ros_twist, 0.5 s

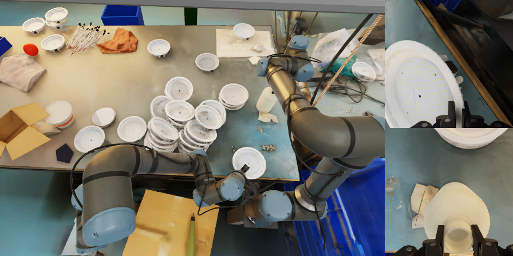R 618 -476 186, 0 0 -100, 100 0 0, 34. L 155 -284 89, 40 -33 -86, -66 55 -52, 10. Camera -107 -49 1074, 46 2 -89, 5 -100 1

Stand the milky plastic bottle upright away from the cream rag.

right_twist: {linear: {x: -0.001, y: 0.000, z: 0.000}, angular: {x: 0.00, y: 0.00, z: 0.00}}
right_gripper: {position: 0.000}
left_twist: {linear: {x: 0.023, y: -0.035, z: -0.045}, angular: {x: 0.00, y: 0.00, z: 0.00}}
left_gripper: {position: 0.000}
